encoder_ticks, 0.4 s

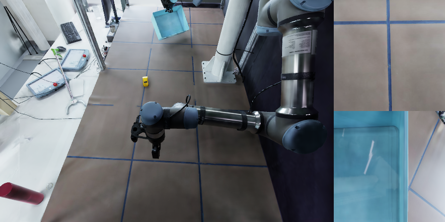R joints 48 -96 129 -101 84 16, 458 -589 231, 34 -52 -79, 43 -66 62, 5. L joints -90 -84 -101 -82 -139 4, 441 801 235, -4 -4 -100, -5 -100 5, 87. Camera 388 1143 1012, 2 -58 -81, -100 -4 0
2589,954,3516,895,3007,2229,5,1020,1090,899,1111,470,2096,87

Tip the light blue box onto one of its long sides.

2546,964,3544,758,2921,2345,0,1020,1090,899,1111,470,2096,88
